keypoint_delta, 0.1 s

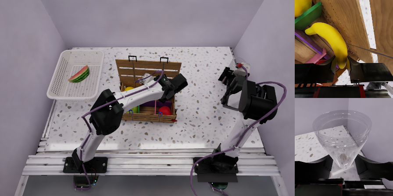R 479 774 601, 33 12 94, 94 2 -33, 71. L 82 761 462, -16 78 60, 55 -44 71, 34. Camera 850, 0 87 50, 100 0 0

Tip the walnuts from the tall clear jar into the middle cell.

R499493504515503493484502504 L497504504505493511488506488
